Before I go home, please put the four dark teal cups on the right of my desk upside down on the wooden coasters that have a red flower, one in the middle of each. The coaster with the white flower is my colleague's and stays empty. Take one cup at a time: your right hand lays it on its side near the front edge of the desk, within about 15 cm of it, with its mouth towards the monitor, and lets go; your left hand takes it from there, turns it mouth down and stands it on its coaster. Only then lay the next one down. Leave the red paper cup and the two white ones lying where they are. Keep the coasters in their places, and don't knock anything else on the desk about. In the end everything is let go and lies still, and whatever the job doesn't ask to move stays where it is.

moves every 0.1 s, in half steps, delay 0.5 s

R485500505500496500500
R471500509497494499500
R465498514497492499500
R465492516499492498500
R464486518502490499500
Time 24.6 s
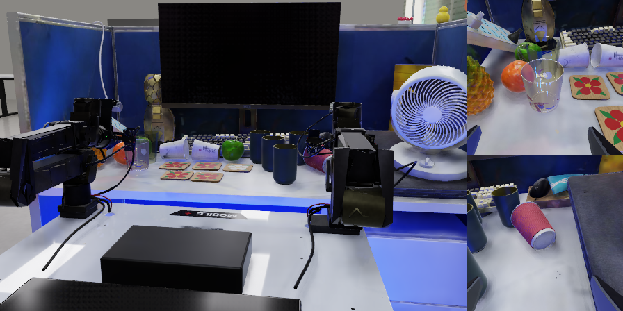C513 R568557525514522596599506484088 L417557546513523597599505486088

R462484519504490499500
R461484517504490499500
R461484517502490499500
R466484518502490499500
R470486516502490499500
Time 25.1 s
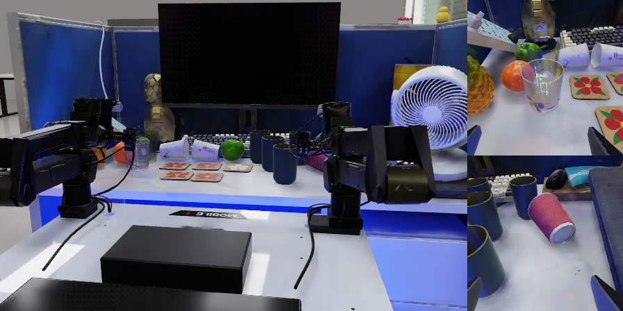C513 R559560527506527596600504493088 L417557546513523597599505486088

R473486515502490499500
R473486513502488499500
R472488511502486499500
R472488511500484500500
R482490508502490499500
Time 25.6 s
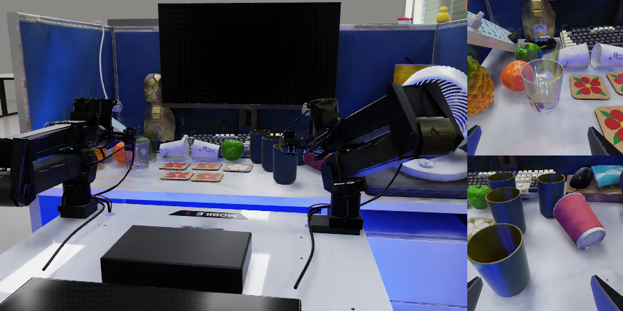C513 R549559531495530595600502505088 L417557546513523597599505486088

R484490508502490499500
R486490509501490497500
R487490506501490497500
R487490506502490499500
R485492507500488500500
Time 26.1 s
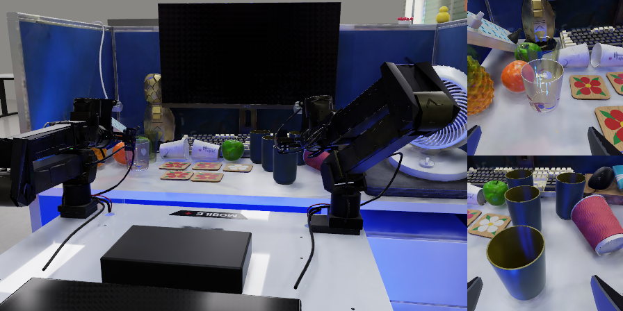C513 R544559533487532594599502513088 L417557546513523597599505486088

R485490507500488500500
R485488507501488497500
R491490505502494499500
R495492504
R499492504
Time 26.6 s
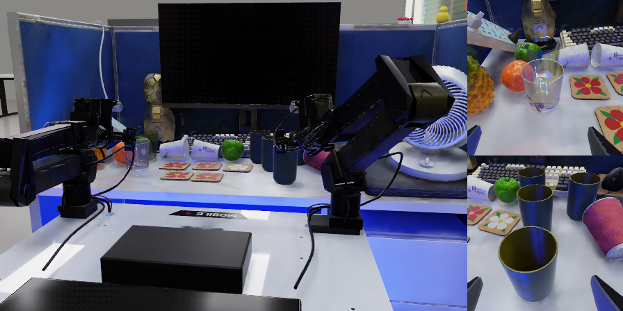C513 R541559534480534592598501521088 L417557546513523597599505486088

R499492504
R499492503
R501492502
R501492502
R501496502
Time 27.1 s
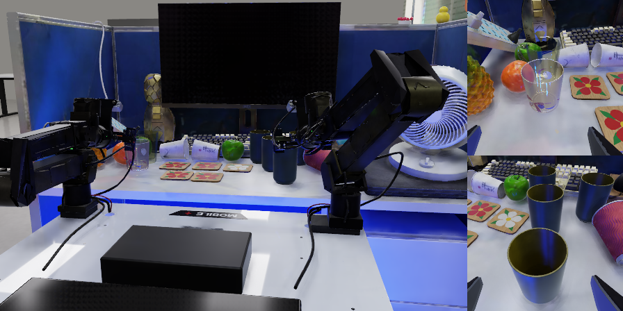C513 R539559534476535591597500525088 L417557546513523597599505486088

hold
hold
hold
R496514512
R492526526
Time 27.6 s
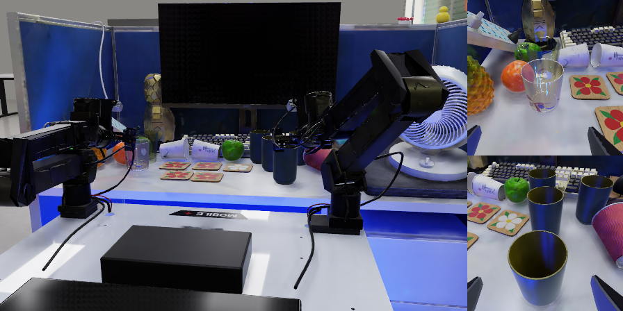C513 R539558535476533591597500525088 L417557546513523597599505486088

R490532533
R490526535
R490522535
R490522535
R490520533
R492516532
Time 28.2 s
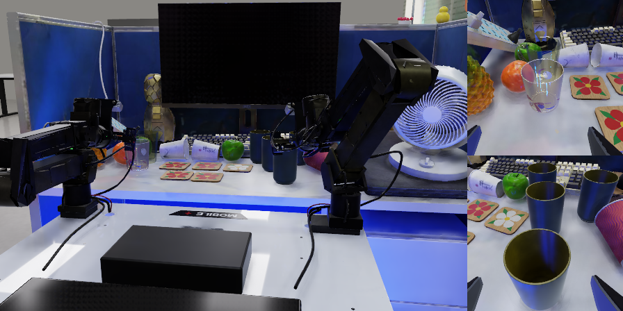C513 R538563539476536590597500525088 L417557546513523597599505486088

R493510523
R495506516
R497504509502500499466
R497502505500500500466
R500502500500500500478
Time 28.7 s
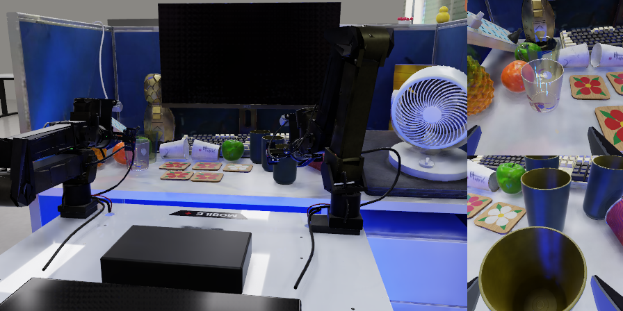C513 R535571546476536590597500526088 L417557546513523597599505486088

R499502498499500498487
R499502498499500498487
R501502497500500500487
R501488497
R501474497
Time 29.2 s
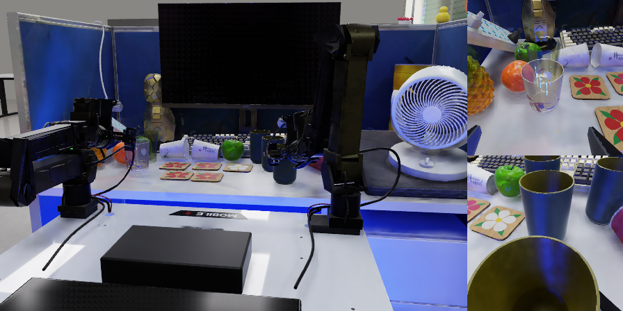C513 R535571549476534591597500526068 L417557546513523597599505486088

R501468497
R503470495
R503472491
R505472490
R502486493
hold
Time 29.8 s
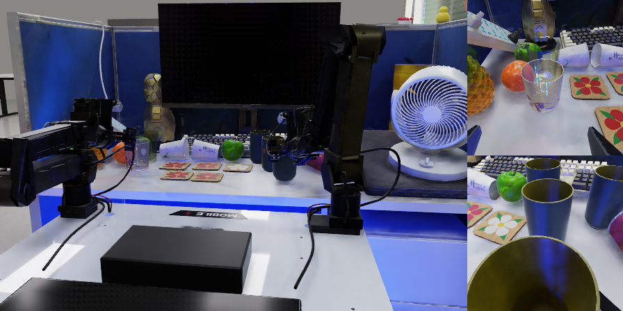C513 R535567549476533591597500526068 L417557546513523597599505486088

hold
hold
hold
hold
R496488493491500499490 L515488501500504506500
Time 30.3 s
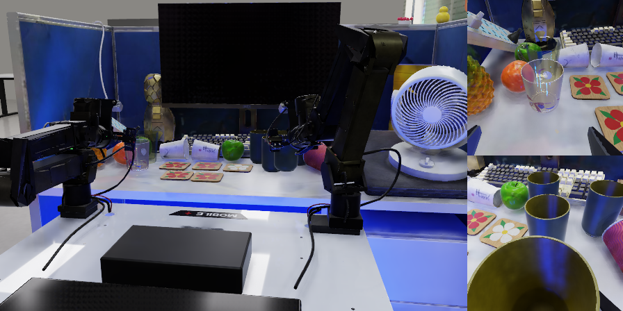C513 R535562547476534591597500526068 L417557546513523597599505486088

R491482486480502496490 L528476501501510515500
R482492483467504494490 L535468499504514524500
R477512482456508493490 L537470496506516530500
R475522483451508493490 L539482491504518532500
R476524485451510493490 L541488489504518532500
R476526485453510490490 L540494487502518533500
R477524487453510490490 L539496485502516533500
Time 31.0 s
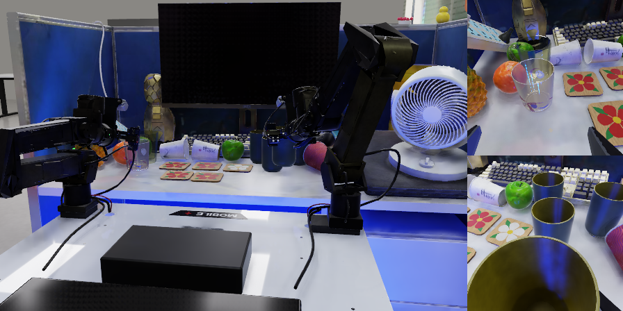C513 R533557546475539588596501527068 L421556546516525595598510480088

R477524487455508492490 L539496485504516532500
R479524486455508492490 L539498485504518532500
R478524484453508492490 L537498486504518532500
R476522485453508492490 L539498485504518532500
R474524483453508492490 L539500483504518532500
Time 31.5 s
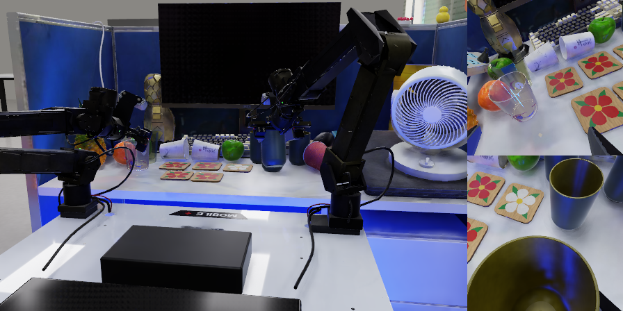C513 R524560544482571568598504522068 L433553543527529592586536463088

R475524481453506492490 L539500483504518530500
R477526480453506492490 L539500483504518530500
R479526480453506490490 L541502484502518533500
R479526480451506491490 L541502484502518533500
R482526478451506491490 L541502482504518530500
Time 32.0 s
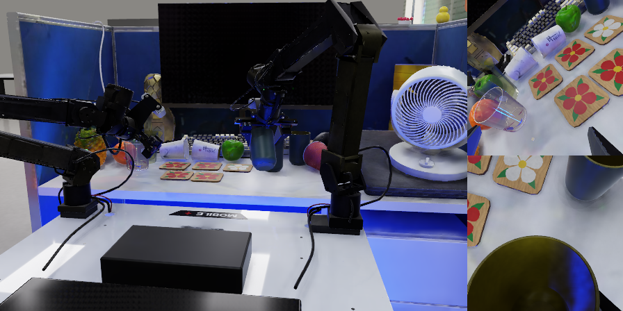C513 R517563543489591541599505515068 L444555538535536587566557450088

R486530477451506491490 L539502483504518530500
R493532477451506491490 L539504483504518532500
R497532478451506491490 L539504483504518532500
R501532479451508491490 L539504483504518530500
R506532479457506491490 L539504485504520530500
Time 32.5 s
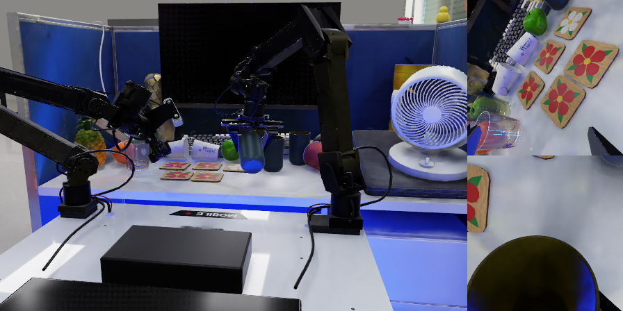C513 R510568542494599512599505510068 L453556534539543581543570442088

R507532477463504491490 L539504485504520532500
R508526480477502495490 L541504484504520532500
R507524483486500496490 L541506484502520533500
R506518485491500499490 L539506485502520533500
R506518487493500498490 L541508484502520533500
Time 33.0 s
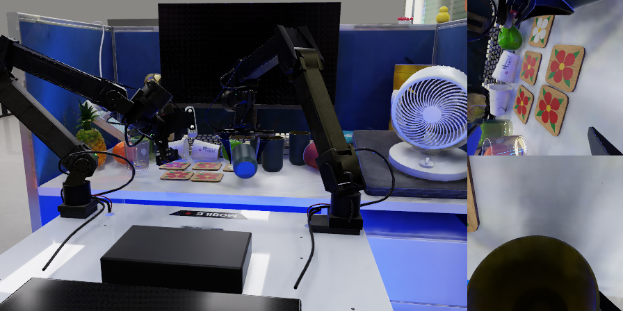C513 R506576542500598479600502505068 L463558529540552575513578439088

R506512487493500498490 L541508484502522531500
R506508487493500498490 L542510486502522531500
R508504487493500498521 L542510486502522533500
R508500487493500498521 L542510486502522533500
R508498487493502498515 L541510489502522533500
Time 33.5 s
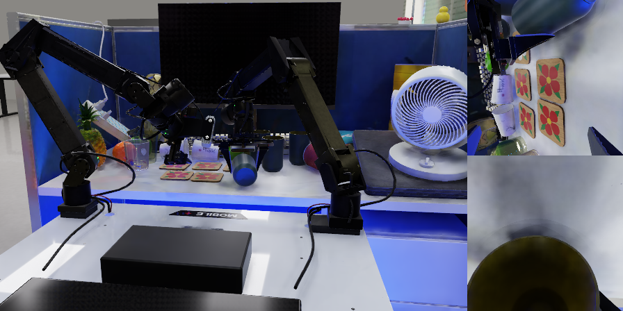C513 R506582541501595470600500504068 L474560526537561570483578440088

R508500487493502498500 L541510491502522533500
R508484487493500498500 L541512491500522534500
R509468489 L540512493500522534500
R515446495506500498500 L536512494500522534500
R523428499515500499500 L534512495503522535500
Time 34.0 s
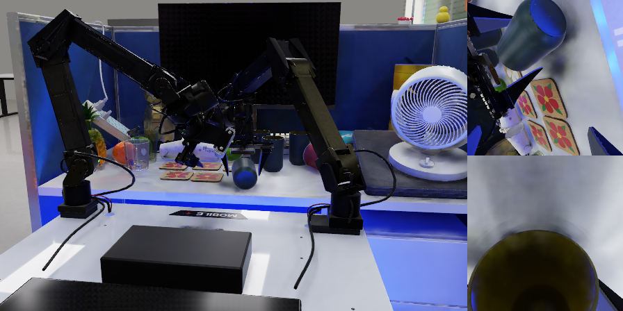C513 R506584541501595470600500504086 L484563522533569565454571447088

R537426503521500501500 L528508495502520531500
R550434505525500498500 L520508498501518529500
R551444508525498498500 L514506498502516525500
R554448512525498498500 L512506498501516523500
R558450510525498500500 L512504498501514523500
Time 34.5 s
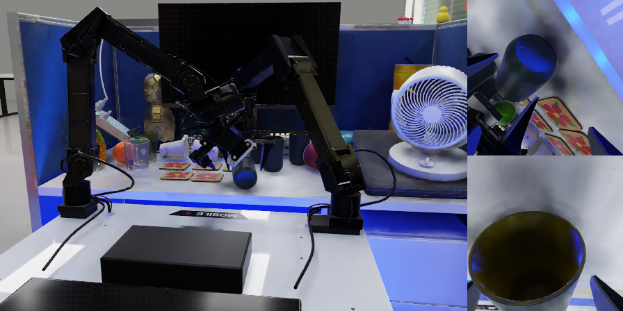C513 R508577540501595470600501504087 L495565521525576560430557457088

R565450512525498500500 L512502498501514523500
R543468509516498499500 L504502499501510516500
R543472509516498497500 L502502499499510517500
R552470510520496498500 L506502500501512521500
R570458515527498498500 L508504499501514523500
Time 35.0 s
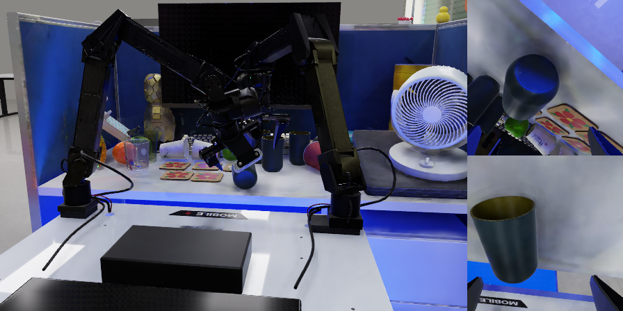C513 R519561541499599490600502504087 L501567521517579558415542468088

R546472512518498498500 L500504500501510516500
R545476510516498499500 L500500500501510516500
R554472512519496500500 L503500501501512521500
R566462514523498501500 L503502501501514523500
R544474511519498500500 L498502501502510518500
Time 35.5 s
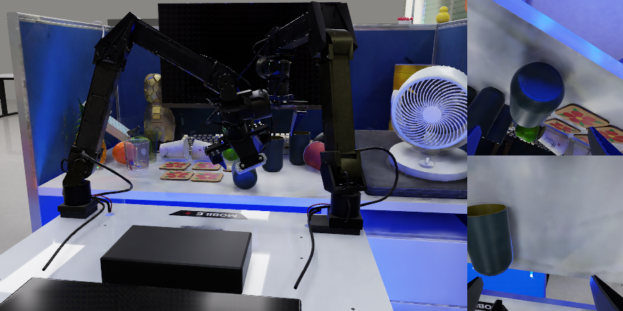C513 R530553543498600504600502504087 L504568520512581557408531475088

R535482510516496499500 L498500501502510518500
R533482510519496500500 L500498500502512518500
R533480512519498500500 L498498501502512518500
R527482510517498501500 L496498501501510516500
R520488508513498500500 L496498501502506514500
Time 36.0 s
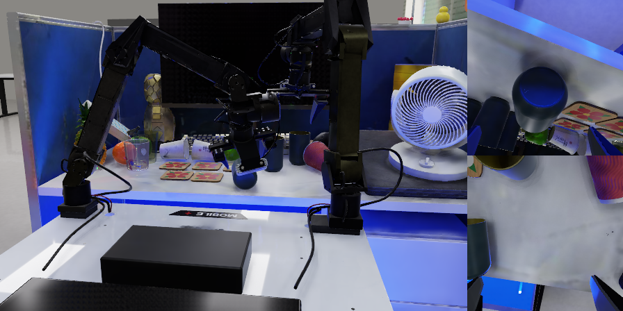C513 R543546545497598519600502505087 L506569521507582557403519484088

R515490508511498501500 L494498502502506512500
R515490508511498501500 L495496504502506512500
R515490508511500501500 L497496503502506512500
R513490508511500501500 L497498503502506512500
R513492506511498501500 L494498502502506512500
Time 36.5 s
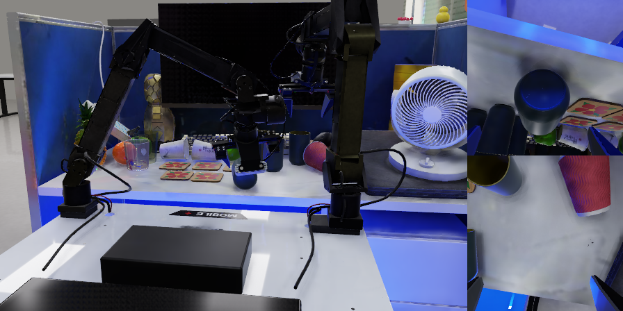C513 R550542547497595531600501506087 L507570520502583556401509491088

R508494506509498501500 L494496502502504508500
R504496505 L494494502502502506500
R500498506 L494496502
R499498504 L492496502
R499498504 L492496502
